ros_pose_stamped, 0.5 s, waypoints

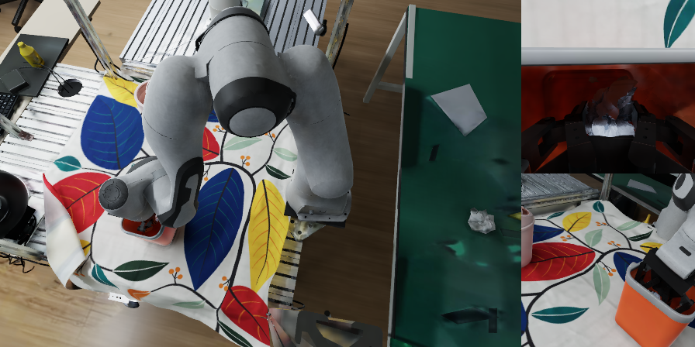R 462 183 69, 8 -16 -98, -2 -99 16, 48. Camera 69 386 998, 10 -41 -91, -97 -23 0
pose: {position: {x: 0.4624, y: 0.1826, z: 0.0692}, orientation: {x: 0.996, y: -0.007, z: 0.043, w: 0.081}}
gripper: {position: 0.0478}

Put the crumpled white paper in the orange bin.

pose: {position: {x: 0.4739, y: 0.1845, z: 0.0578}, orientation: {x: 0.996, y: -0.009, z: 0.040, w: 0.083}}
gripper: {position: 0.0076}
